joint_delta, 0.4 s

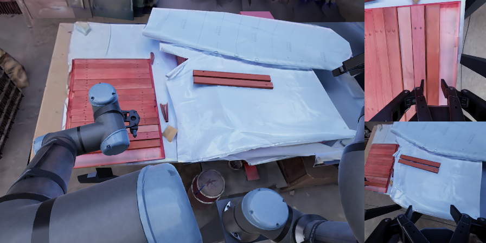R joints -129 -78 -90 -96 112 -45, 309 -540 439, 31 23 -92, 15 -97 -19, 88. L joints -79 -81 -141 -43 92 101, 359 191 76, 6 4 -100, -100 0 -6, 42. Camera -74 85 870, 52 -19 -83, -18 -98 11

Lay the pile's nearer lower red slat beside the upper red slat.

R500500500500500500501 L449444596463487463501
